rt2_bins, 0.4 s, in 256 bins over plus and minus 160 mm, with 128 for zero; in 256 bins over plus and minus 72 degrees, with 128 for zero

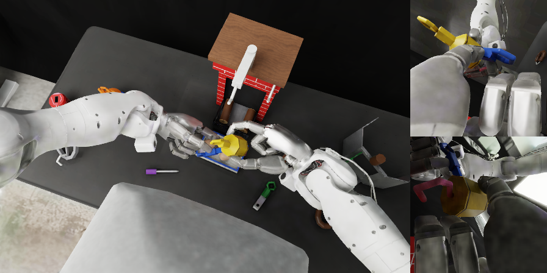R 391 -21 250, -33 90 -30, -93 -37 -8, 44, tips -50 -72 198, -49 -125 198, -22 -78 96, -3 -81 91, 17 -87 82. L 382 23 216, -52 -79 32, 29 -51 -81, 9, tips -37 93 189, -37 110 190, -17 82 97, 2 84 90, 22 86 82. Camera 197 -12 875, 30 9 -95, 28 -96 0

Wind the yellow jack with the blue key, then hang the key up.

0 128 128 128 128 128 128 255 128 128 128 128 128 128 128 128 128 128 128 128 128 128 128 129 125 130 128 128 128 255 128 128 128 128 128 128 128 128 128 128 128 128 128 128 128
